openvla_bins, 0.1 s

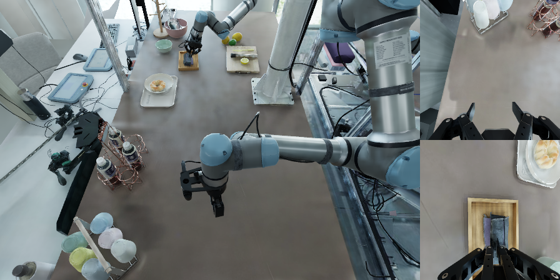R -149 -637 1633, -32 56 76, -95 -14 -29, 9. L 13 210 746, 0 63 78, -21 -76 62, 88. Camera 1006, 0 -58 -81

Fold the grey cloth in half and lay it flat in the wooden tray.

128 128 128 128 128 128 0 128 128 128 128 128 128 255
